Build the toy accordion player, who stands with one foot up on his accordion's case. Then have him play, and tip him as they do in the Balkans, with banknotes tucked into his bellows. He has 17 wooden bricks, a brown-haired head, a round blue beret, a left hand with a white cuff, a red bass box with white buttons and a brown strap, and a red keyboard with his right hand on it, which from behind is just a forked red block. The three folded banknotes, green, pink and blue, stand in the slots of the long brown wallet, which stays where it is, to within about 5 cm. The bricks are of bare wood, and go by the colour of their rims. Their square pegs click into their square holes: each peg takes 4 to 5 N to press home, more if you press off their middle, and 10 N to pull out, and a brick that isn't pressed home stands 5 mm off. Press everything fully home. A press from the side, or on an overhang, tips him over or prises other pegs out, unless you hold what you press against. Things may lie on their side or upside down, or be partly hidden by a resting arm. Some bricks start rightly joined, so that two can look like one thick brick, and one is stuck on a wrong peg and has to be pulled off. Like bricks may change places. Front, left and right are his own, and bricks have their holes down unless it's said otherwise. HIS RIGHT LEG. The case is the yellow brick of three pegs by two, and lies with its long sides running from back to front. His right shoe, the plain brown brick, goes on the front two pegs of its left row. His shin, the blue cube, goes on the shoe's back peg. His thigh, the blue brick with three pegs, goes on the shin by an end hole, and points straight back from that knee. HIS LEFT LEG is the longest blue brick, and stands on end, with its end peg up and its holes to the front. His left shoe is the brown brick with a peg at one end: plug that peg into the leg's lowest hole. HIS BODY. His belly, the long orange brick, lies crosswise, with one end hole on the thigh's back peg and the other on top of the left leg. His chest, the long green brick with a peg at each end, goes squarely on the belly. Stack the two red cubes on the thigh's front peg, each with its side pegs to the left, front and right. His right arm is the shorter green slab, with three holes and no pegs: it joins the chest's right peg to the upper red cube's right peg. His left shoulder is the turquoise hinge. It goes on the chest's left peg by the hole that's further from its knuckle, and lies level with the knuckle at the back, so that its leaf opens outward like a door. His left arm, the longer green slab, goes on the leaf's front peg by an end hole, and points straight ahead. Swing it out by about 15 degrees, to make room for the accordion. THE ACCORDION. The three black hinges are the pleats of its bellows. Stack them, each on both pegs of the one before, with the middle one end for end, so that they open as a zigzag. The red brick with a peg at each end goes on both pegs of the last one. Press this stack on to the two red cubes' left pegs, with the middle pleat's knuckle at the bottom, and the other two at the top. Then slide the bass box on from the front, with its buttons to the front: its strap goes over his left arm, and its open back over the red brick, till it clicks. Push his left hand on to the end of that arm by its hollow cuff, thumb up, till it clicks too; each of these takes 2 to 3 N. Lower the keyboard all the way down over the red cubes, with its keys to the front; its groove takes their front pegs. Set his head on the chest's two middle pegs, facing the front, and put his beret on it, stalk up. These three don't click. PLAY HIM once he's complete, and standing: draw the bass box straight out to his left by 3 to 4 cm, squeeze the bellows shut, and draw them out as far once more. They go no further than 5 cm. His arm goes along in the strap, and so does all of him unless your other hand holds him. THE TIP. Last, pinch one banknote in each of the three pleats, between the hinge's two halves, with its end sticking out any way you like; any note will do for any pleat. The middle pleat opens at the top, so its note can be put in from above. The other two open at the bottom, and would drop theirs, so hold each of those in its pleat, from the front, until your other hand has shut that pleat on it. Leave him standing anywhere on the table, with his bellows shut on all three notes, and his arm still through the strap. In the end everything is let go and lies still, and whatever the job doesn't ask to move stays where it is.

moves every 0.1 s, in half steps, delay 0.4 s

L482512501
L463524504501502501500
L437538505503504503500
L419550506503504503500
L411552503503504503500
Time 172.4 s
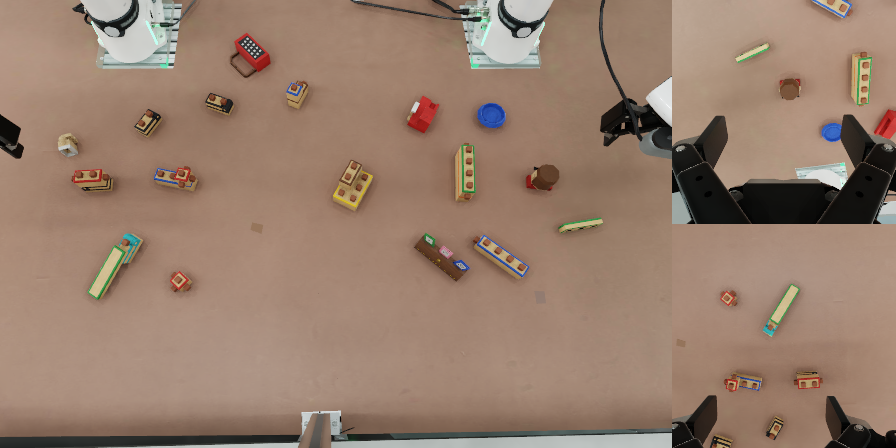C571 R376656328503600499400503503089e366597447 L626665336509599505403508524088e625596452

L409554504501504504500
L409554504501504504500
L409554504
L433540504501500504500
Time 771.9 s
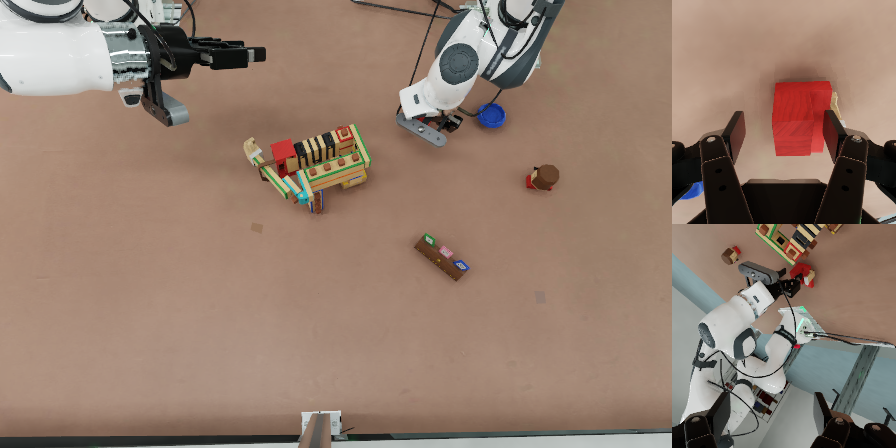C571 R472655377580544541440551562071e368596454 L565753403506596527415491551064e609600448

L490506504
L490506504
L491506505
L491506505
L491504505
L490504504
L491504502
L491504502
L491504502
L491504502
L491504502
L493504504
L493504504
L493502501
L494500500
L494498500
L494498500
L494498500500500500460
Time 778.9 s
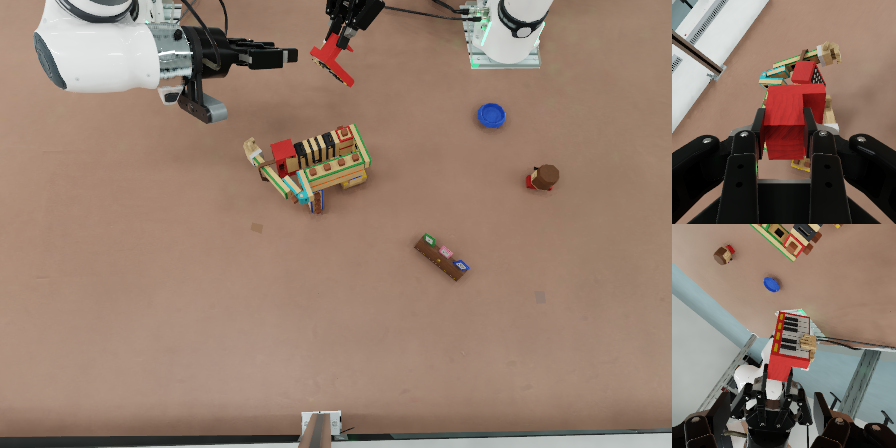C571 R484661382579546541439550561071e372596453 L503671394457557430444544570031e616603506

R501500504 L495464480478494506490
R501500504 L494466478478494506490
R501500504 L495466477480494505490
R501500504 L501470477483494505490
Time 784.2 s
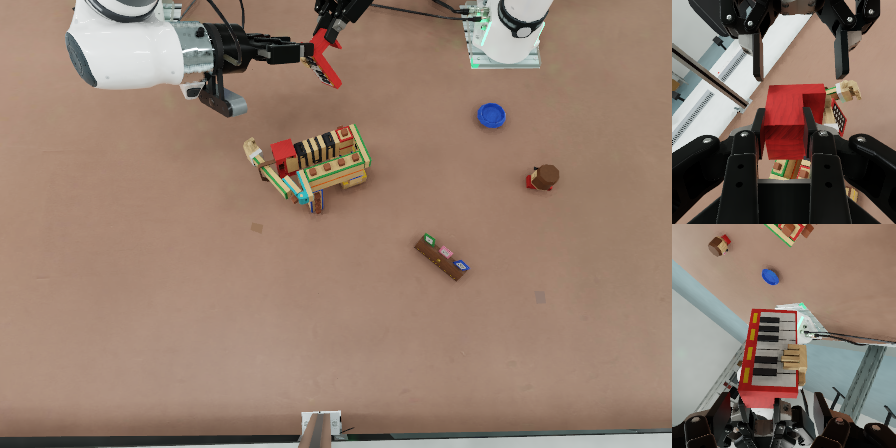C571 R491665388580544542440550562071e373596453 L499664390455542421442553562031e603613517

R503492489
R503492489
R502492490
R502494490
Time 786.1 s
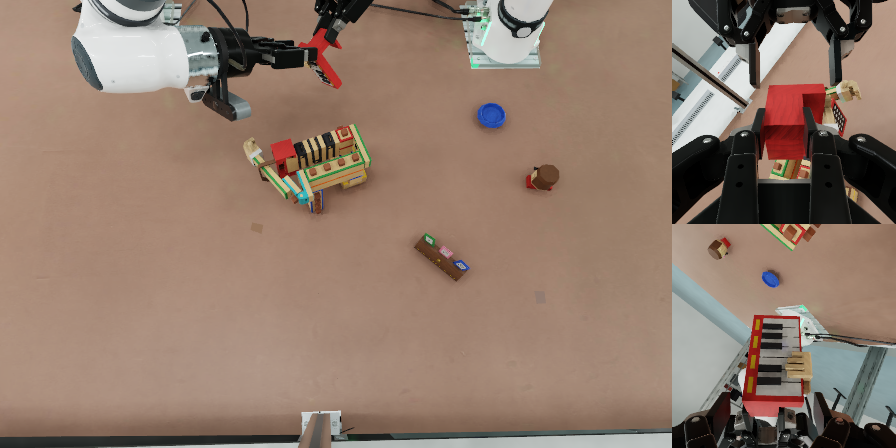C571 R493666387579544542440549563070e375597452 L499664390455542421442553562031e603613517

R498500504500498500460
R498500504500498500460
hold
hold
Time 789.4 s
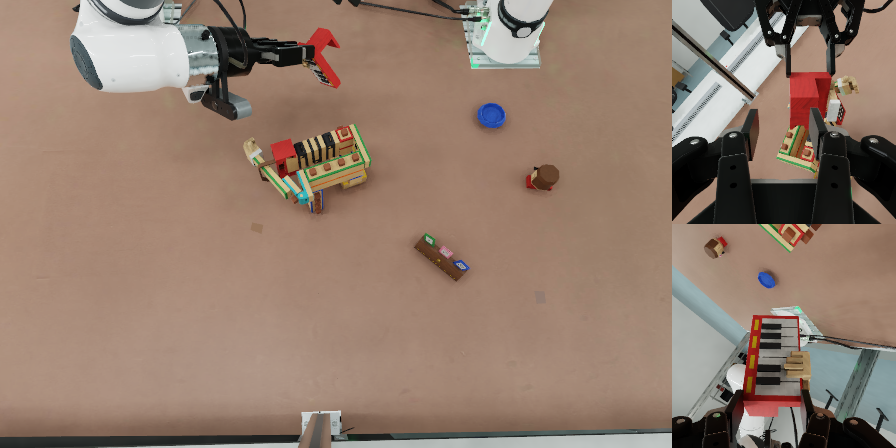C571 R491666387576548543436551557050e375597452 L511653401460543419436550558043e627612522

R490484522480484502490 L587538489520486490533e556500487
R489482524480484502490 L588546490523486490520
R486484523477482502490 L590554489526484490508
R485486522474478502490 L599562484527482489500
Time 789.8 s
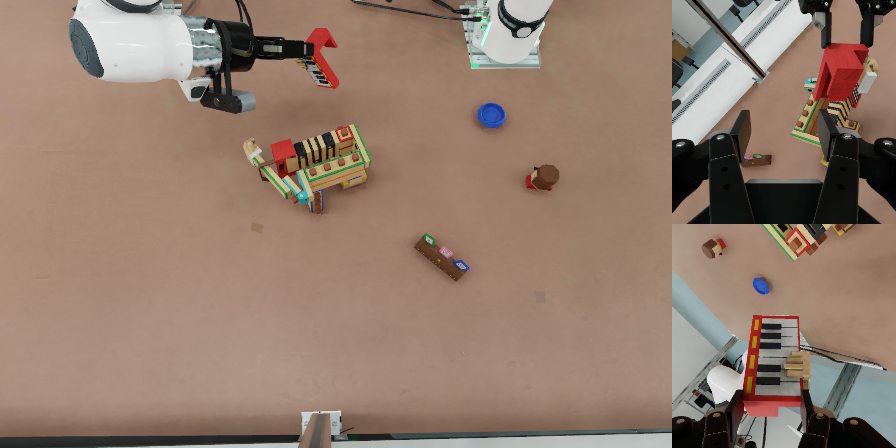C571 R490666387571555543430555545050e375597452 L524652398468548418431547555068e636613522

R489486521480482502490 L580558490525488488500
R489488521480482502490 L578562491526490490500
R486490521480478502490 L582568493527488489500
R485490522477476502490 L591574490530486489500
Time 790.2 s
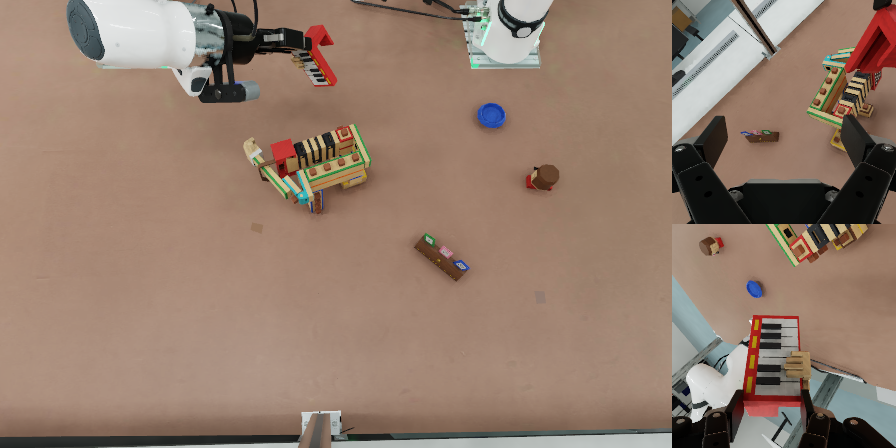C571 R489665388567562542425558533050e374596453 L536653395477555420425543551088e642614521

R489490521482480501490 L575566497526490490500
R488490519482480501490 L574568498527492491500
R486490521480478502490 L577574498530492492500
R485492519479476503490 L585580496532490490500
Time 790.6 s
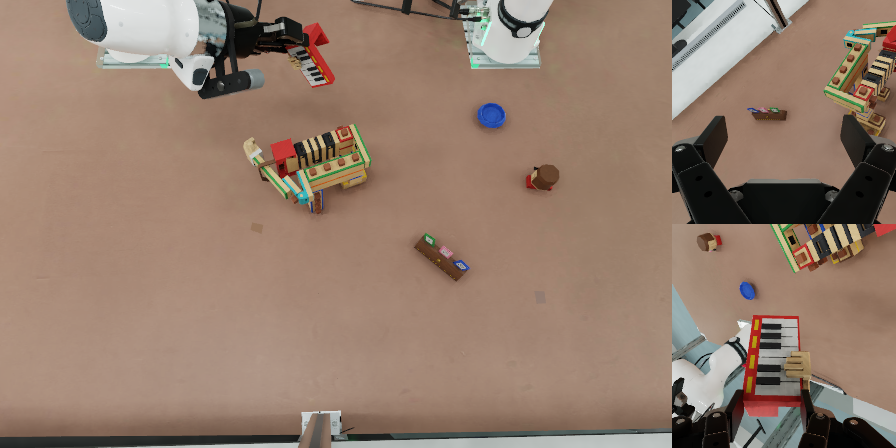C571 R488664389561567541422559519050e374596454 L547657390485562423421540547088e644614521

R488490519483480502490 L568570501527494491500
R488490519483478502490 L569572499529494493500
R485492516480476502490 L574574498530492492500
R484494515477474502490 L584580494533490492500
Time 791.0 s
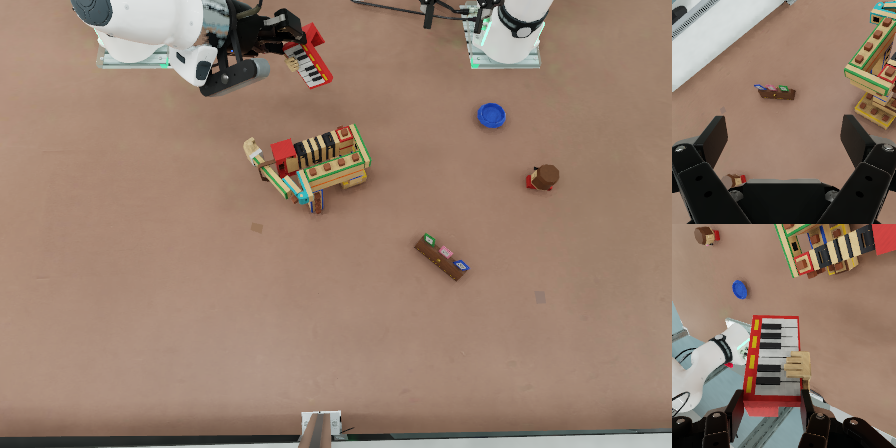C571 R486665389556573539420559506050e374596454 L558662387492568427418536544088e646614520

R488492516483480502490 L568572498529494493500
R488492516483478502490 L568574495530494494500
R486494518483476502490 L573576494533492495500
R485496516480472502490 L581582491536490495500
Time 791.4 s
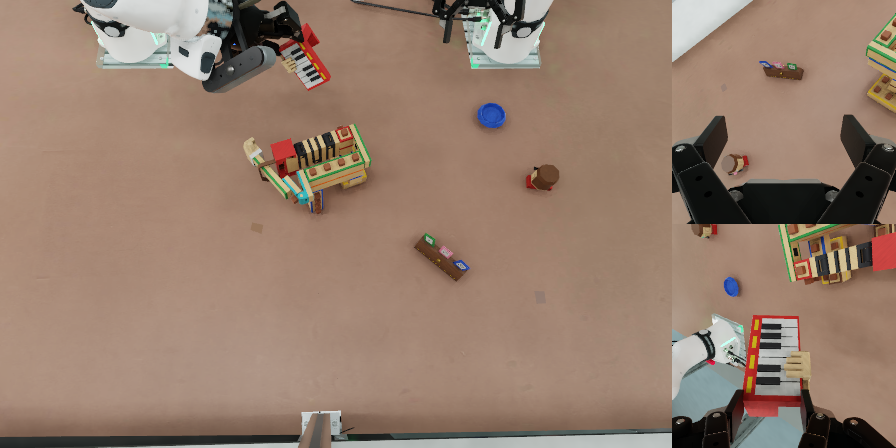C571 R485665388551577537419558491050e374596454 L568668384497575433415533541088e647613519

R488494516484478501490 L564574493531494493500
R488494514483478502490 L560580492533494495500
R488496514483476502490 L561584490536494495500
R487496512480472502490 L570592488540492496500
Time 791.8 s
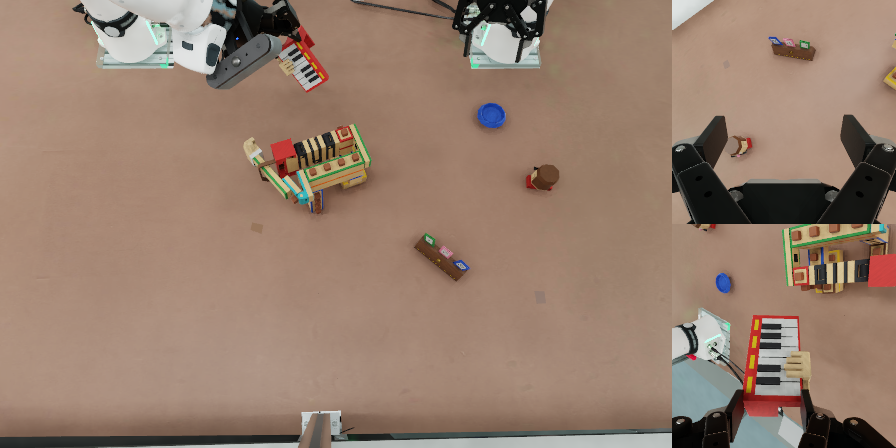C571 R483665388546582535420555477050e374596455 L579673381501580440412529537088e647613518

R489494515484476501490 L554582491536496498500
R488494514484476501490 L554584491536496498500
R487496512483474502490 L554584491537496499500
R485496511481472503490 L563588489538494500500
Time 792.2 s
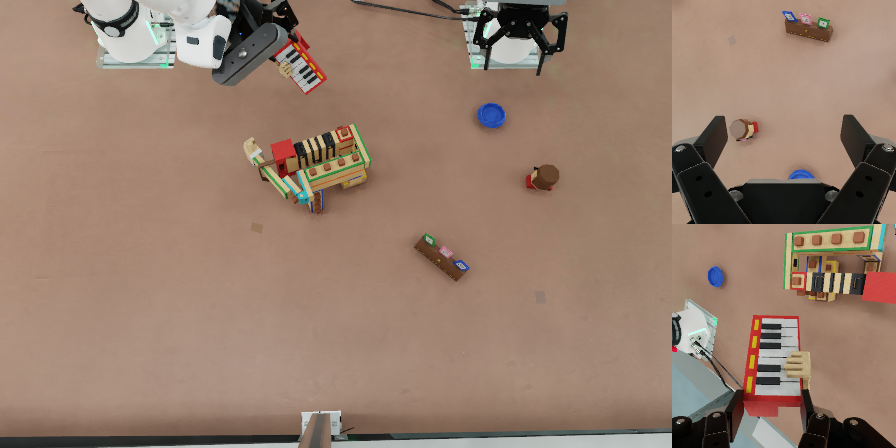C571 R482666387541585532422551464050e375596455 L589678378505585447409526533088e645611517

R489494512486478502490 L550576493534498499500
R492494512486476502490 L550578490535496500500
R491496511483474502490 L552580488535496500500
R490496509481470503490 L559588484537494502500
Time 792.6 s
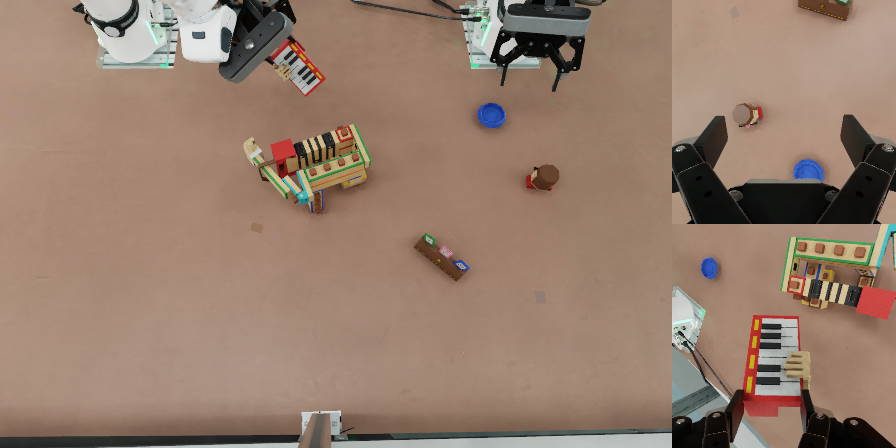C571 R480667386537589528426546451050e375596455 L599686376507590456407521529088e643608512

R492496510486476502490 L546578488534498502500
R494496508486476502490 L546584488532498503500
R493496507484474503490 L545588487532498503500
R494498505481470503490 L552596486532496506500
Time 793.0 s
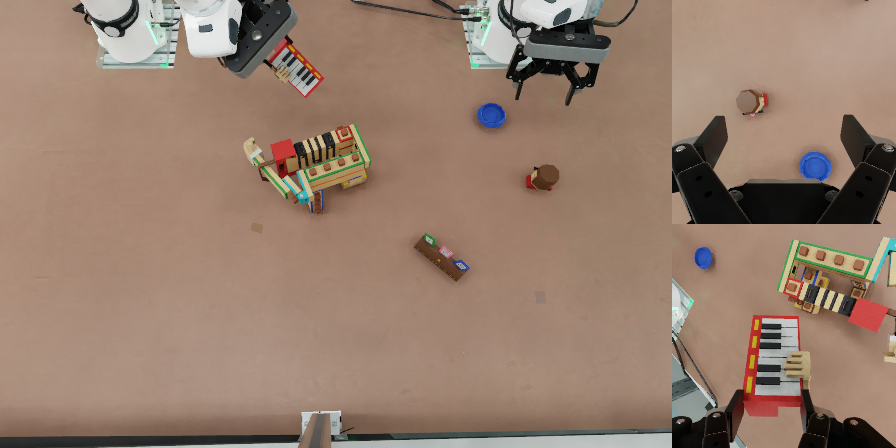C571 R479667386532592524432540439050e375596455 L608693373508593465405517525088e641604507

R497496508486476502490 L540584488528500504500
R498498507486476502490 L540590485529500506500
R497498503483474502490 L540594485528498507500
R497498500481470503490 L546602485528498507500
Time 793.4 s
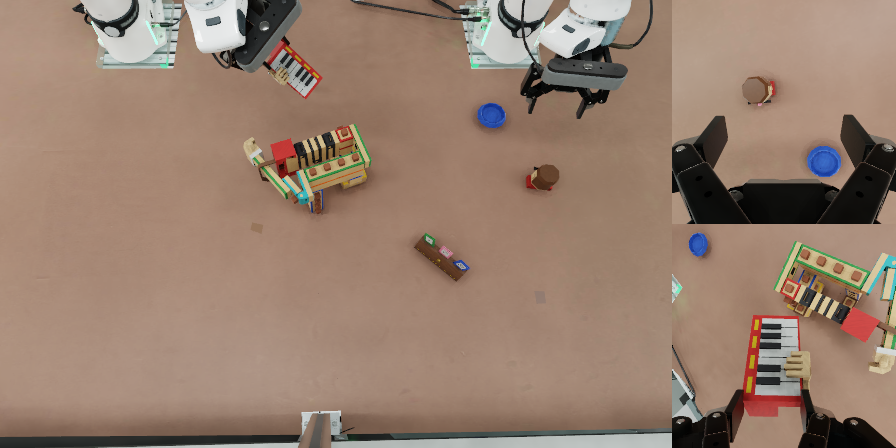C571 R478667384527594520439533428050e375596455 L617700371507596474403513522088e639600498

R500498503484476501490 L536590489525500504500
R503496503484476501490 L537596491525500504500
R503498500483472502490 L534602490525500507500
R503498500481470503490 L539612489525498507500
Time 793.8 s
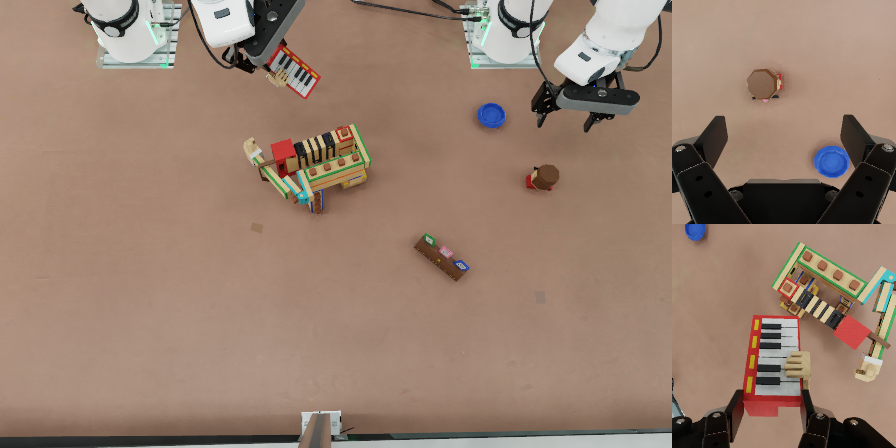C571 R477668384523596516447526419050e376596456 L624708368505598482402509518088e637597489

R503496503486476502490 L533598495524500505500
R506496500483472502490 L531604496522502504500
R504496496480464502490 L529610496521502505500
R506496497483468502490 L520598498518504505500
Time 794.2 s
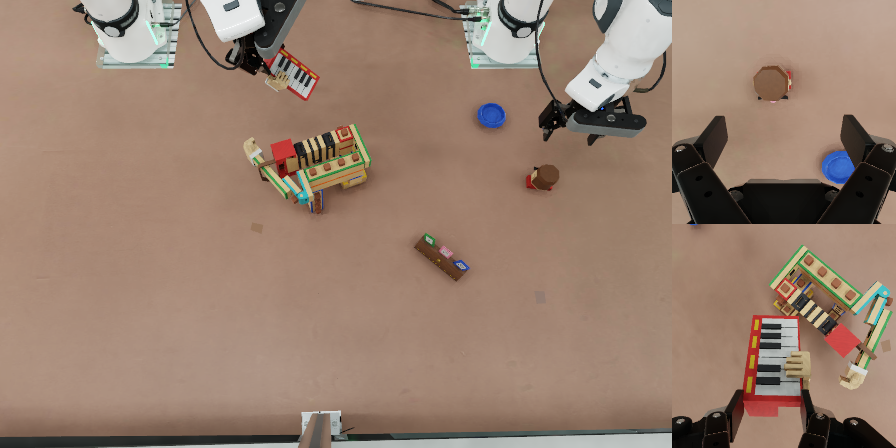C571 R477668382519597511457519412050e376596456 L630718366503599489401505515088e635595478

R506496497480464505490 L515598502515504502500
R507494496477460505490 L508596506514504501500
R510494493474454507490 L501592510513506502500
R513492494474450507490 L498586513513506502500
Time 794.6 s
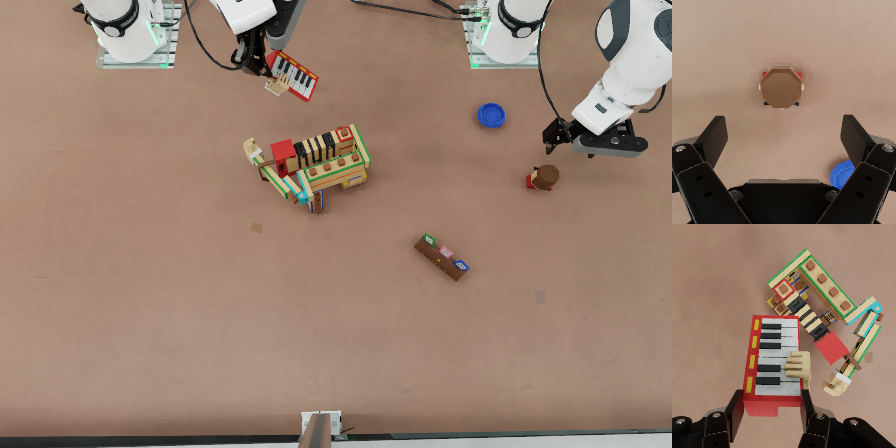C571 R477668381516599506470510405050e376596456 L635728364501600494401502512088e633595466

R513492494474450507490 L499570514511508501500
R515492492474450510490 L498554515511508501500
R517492492474450510490 L495542515511508501500
R519492494474448510490 L492536515510506502500
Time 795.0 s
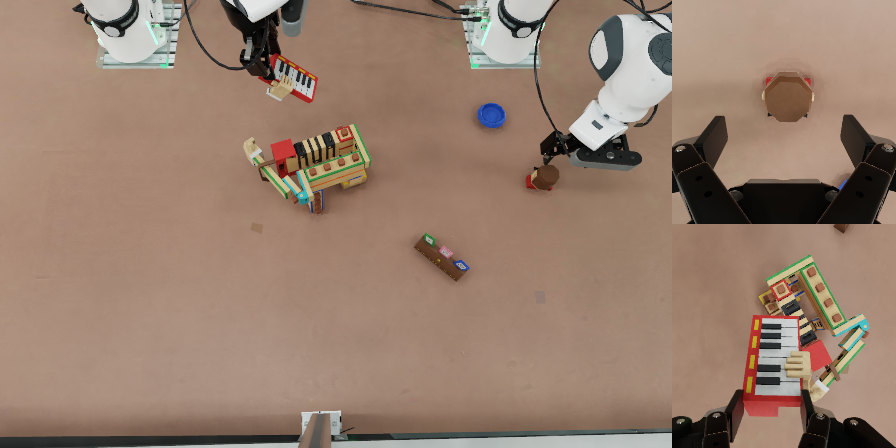C571 R477668378512599497490498401050e377596457 L637736362501600495401501511088e630596457

R520492495475448512490 L492534515510506502500
R521494497475448512490 L492536518510506502500
R523496498475448512490 L492536518510506502500
R526498498477448513490 L491536519510506502500
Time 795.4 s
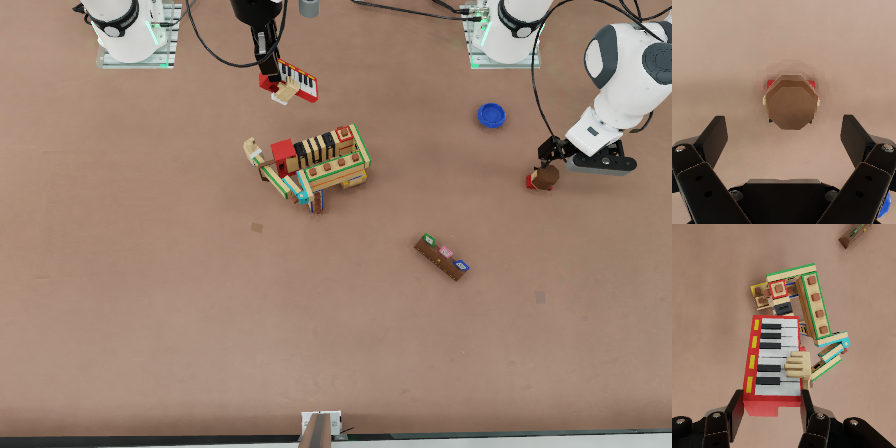C571 R479666375508599486515485402050e377596457 L637739362501600496401502511088e629596454

R525502501477448513490 L492536521511506503500
R525506501477448513490 L492536521511506503500
R527508503478448514490 L492536521510508502500
R527508506478448514490 L493536519511508501500
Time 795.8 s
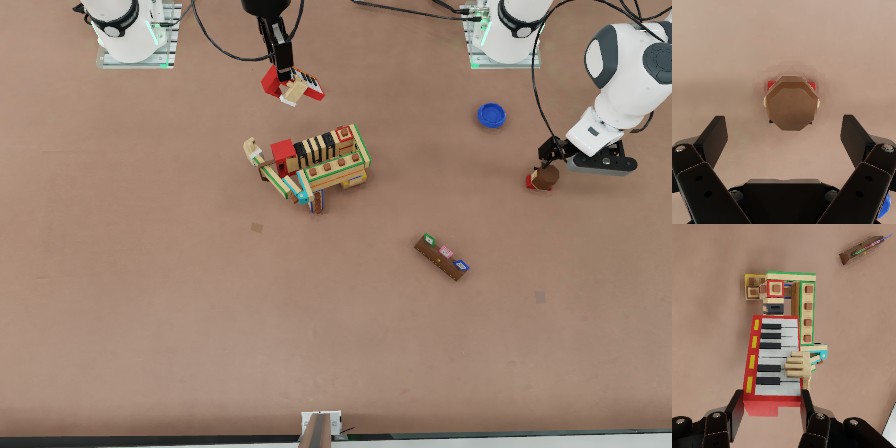C571 R482664373507597475540474412050e378596458 L637738362501600495401502511088e629596454

R528508507477448516490 L493536519511508501500
R531510510477448516490 L493536519511508501500
R532512511477448516490 L493536519511508501500
R532514514478448517490 L493536519511508501500
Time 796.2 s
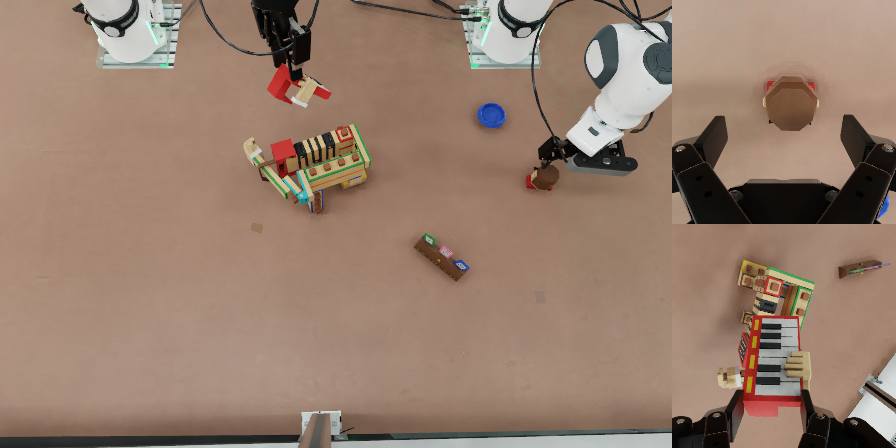C571 R485663371507593465562469428050e378596459 L637738362501600495401502511088e629596454

R533518516478450517490 L492534518510506502500
R533520516476450519490 L494526514508504500500
R534524520476450519490 L495514507
R536528522478448520490 L499504501
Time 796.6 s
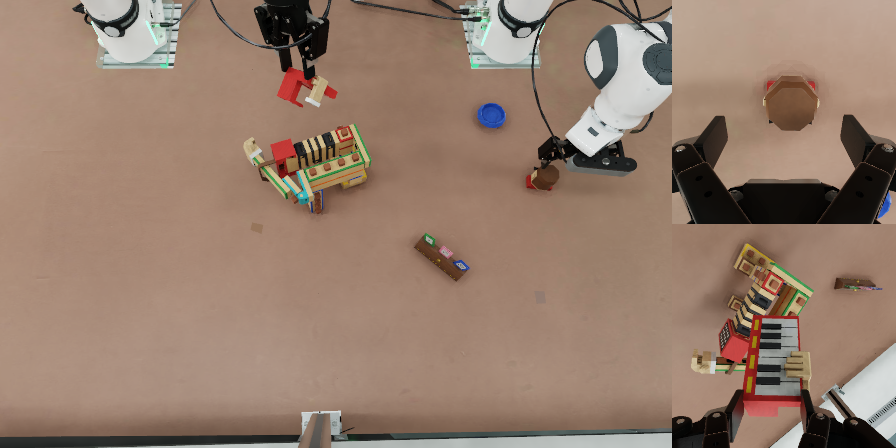C571 R490663371509589456580467450050e379596459 L637740363501600497401501513088e629596453

R536532524478450520490
R536534524478450520490
R535540527478450520490
R537546529476450521490
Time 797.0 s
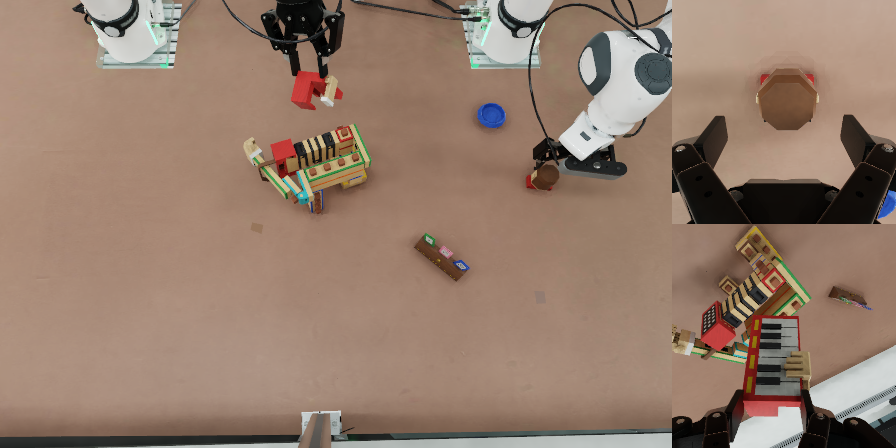C571 R495665371512584447592471475050e380596459 L636743364501600500401501514088e628597450

R538554533476450521490
R538562536476450521490
R536570537479452522490
R531572537482458519490
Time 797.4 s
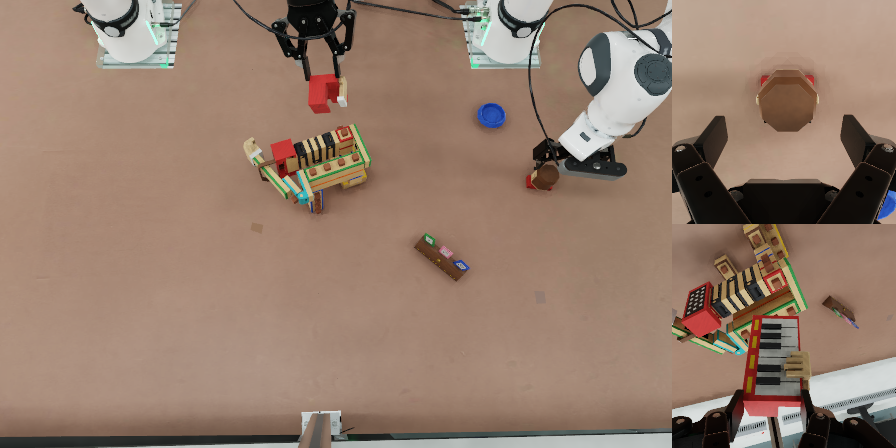C571 R501669372517578440598479500050e381597459 L636743364501600500401501514088e628597450

R524564532485466516490
R517556528489474512490
R512548525494482508490
R507540523496486504490
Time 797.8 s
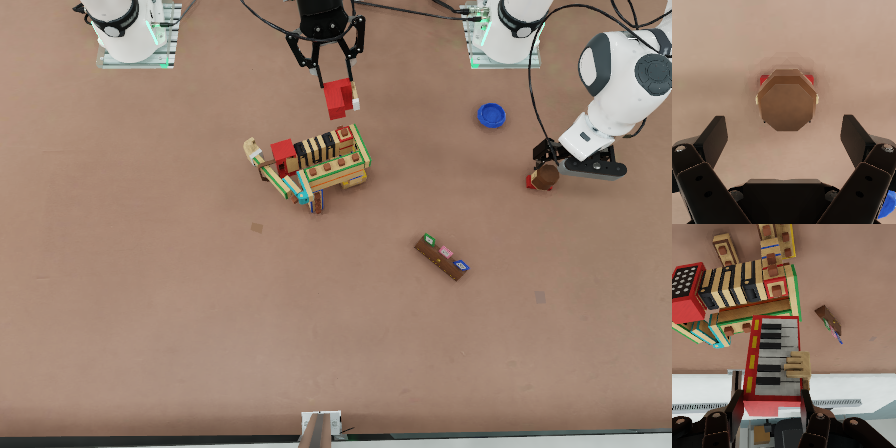C571 R507677375523572435597491524050e384597458 L636743364501600500401501514088e628597450

R505534523499488501490
R502526523500492500490
R500524521
R498524518
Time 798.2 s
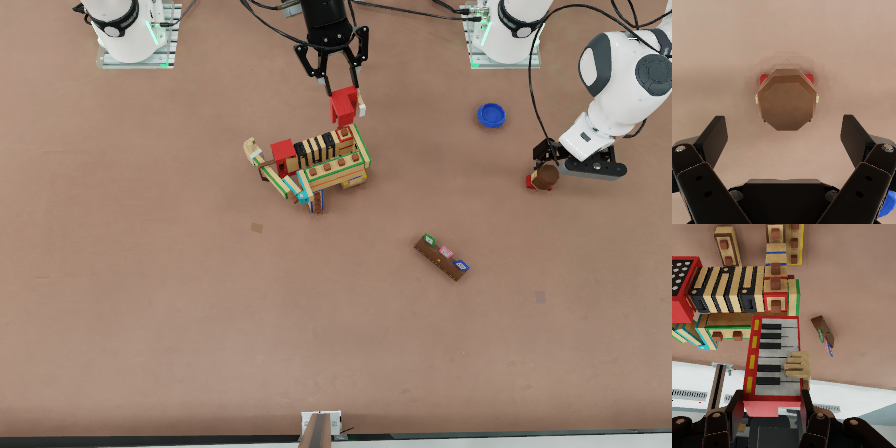C571 R509684376525570433594499534050e387598457 L636743364501600500401501514088e628597450

R498528518
R498532518
R498528518
R498522518
